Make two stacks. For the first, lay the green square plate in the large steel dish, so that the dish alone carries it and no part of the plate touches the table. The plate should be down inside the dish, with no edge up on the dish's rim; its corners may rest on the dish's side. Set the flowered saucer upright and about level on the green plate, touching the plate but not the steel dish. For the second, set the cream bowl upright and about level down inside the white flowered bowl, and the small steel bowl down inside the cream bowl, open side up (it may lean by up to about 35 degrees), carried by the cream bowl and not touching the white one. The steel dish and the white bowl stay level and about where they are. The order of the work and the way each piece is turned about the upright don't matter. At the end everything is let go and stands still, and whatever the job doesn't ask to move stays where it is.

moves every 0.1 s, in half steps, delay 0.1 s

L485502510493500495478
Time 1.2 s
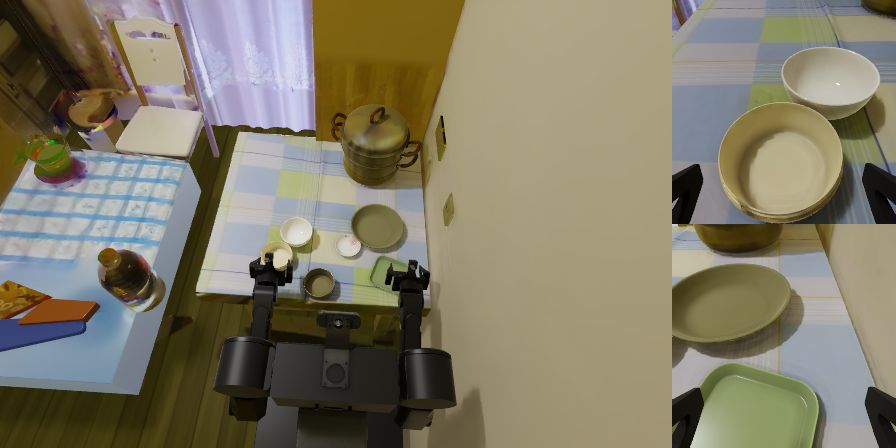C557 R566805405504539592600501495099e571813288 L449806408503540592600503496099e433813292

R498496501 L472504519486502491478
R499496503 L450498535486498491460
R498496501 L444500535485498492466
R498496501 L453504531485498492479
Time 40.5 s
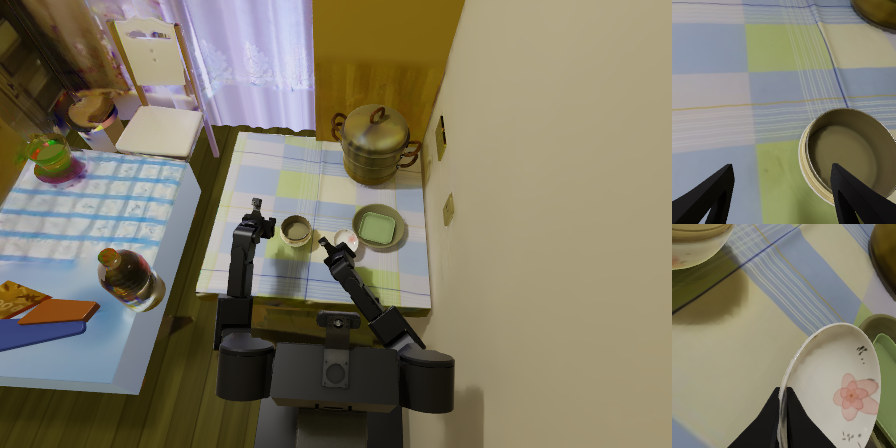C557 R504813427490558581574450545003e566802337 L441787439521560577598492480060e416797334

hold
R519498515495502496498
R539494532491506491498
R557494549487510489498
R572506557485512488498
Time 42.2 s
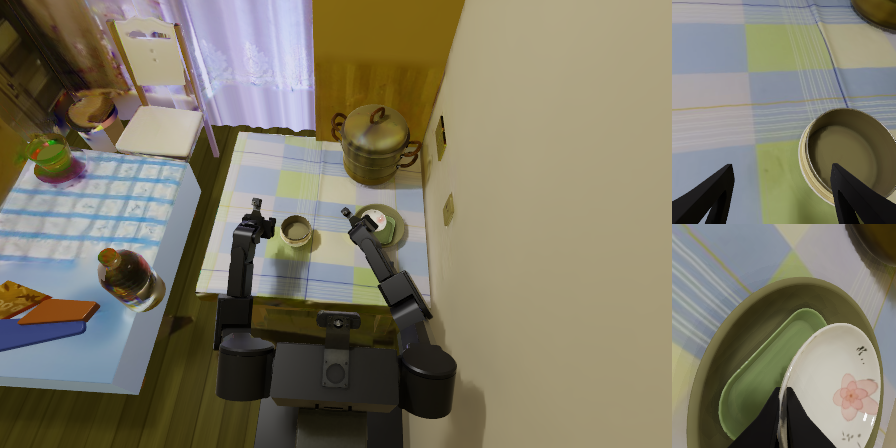C557 R532815452516573566568444546003e571785357 L441787439521560577598492480060e416797334

R514536502494504496498
R512530501495504498498
R512522501
R510522502
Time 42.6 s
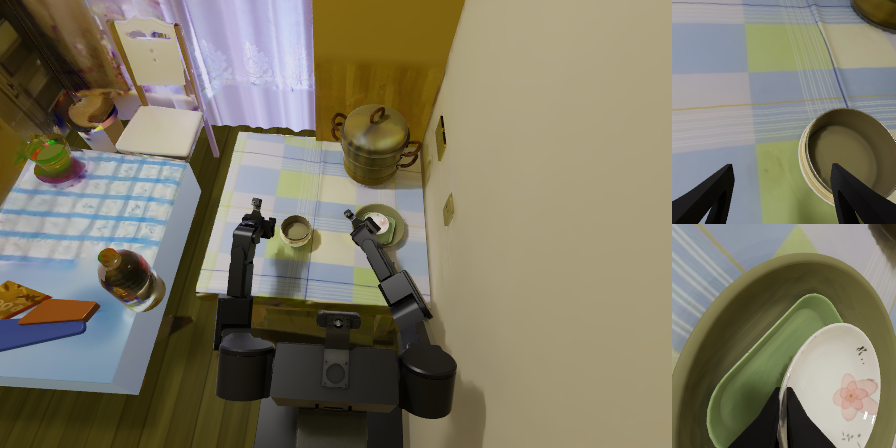C557 R535821453518575564569444546003e571785357 L441787439521560577598492480060e416797334

R509522500
R508526498
R504524498
R503522496
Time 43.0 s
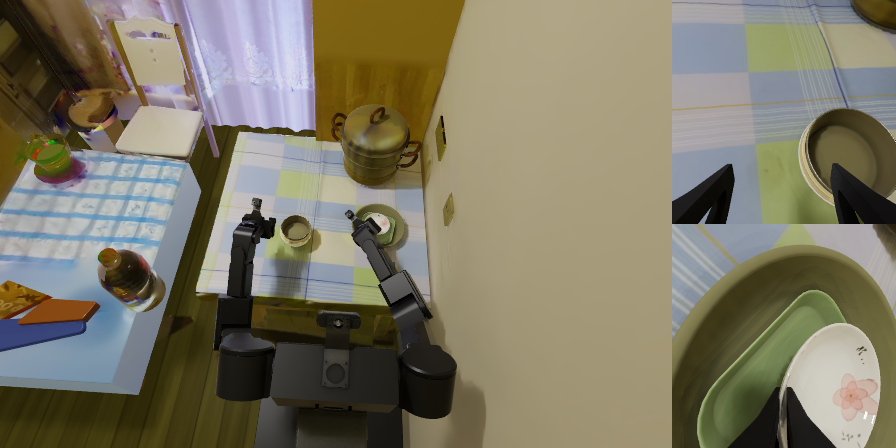C557 R536822454518575564569444545003e571785357 L441787439521560577598492480060e416797334

R500516496
R497512495
R497512495
R495512496
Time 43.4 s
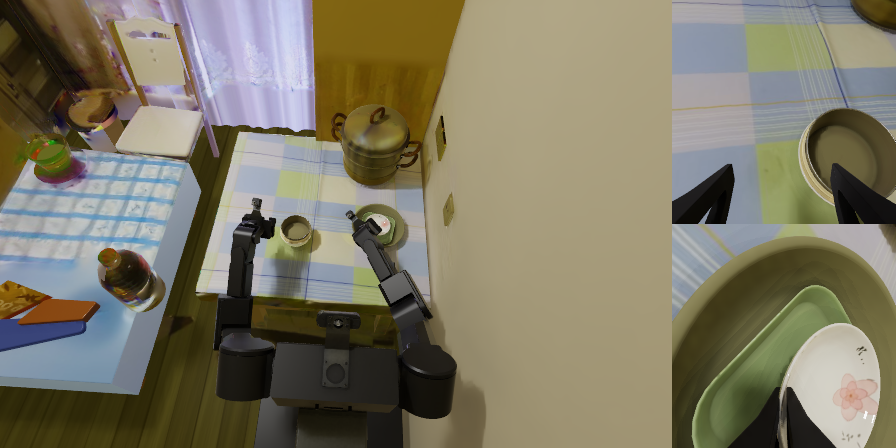C557 R537823454519575564569444545003e571785357 L441787439521560577598492480060e416797334

R495510496
R498506496
R498504496
hold
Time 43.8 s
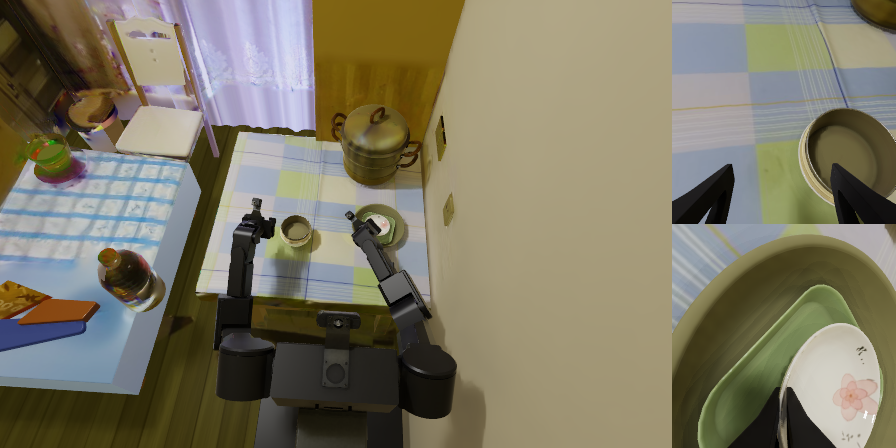C557 R536824454519575563569444546003e571785357 L441787439521560577598492480060e416797334

R502498499500500500514
R504494503500500500507
R495482496500500500506
R489472488
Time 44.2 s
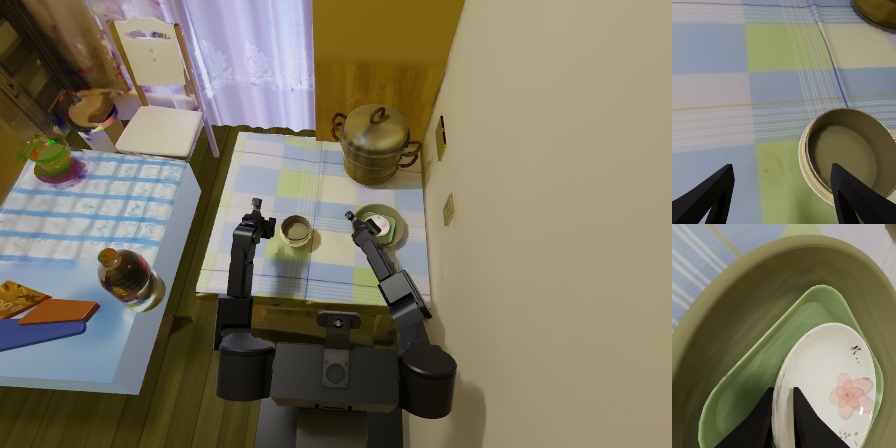C557 R537824453520576562569444546011e571785357 L441787439521560577598492480060e416797334

R475450481504498503509
R467436474507498505509
R468434474514498511531
R476436476520500512527
